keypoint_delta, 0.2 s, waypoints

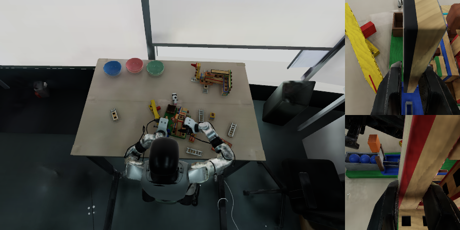R 68 1042 476, -84 50 21, 26 3 96, 25. L -19 1038 508, 21 49 85, 97 1 -24, 16. Camera 1139, 2 88 48, 100 -2 0

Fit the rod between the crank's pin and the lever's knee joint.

R502499500506501527493499479 L502502498486500501517501494
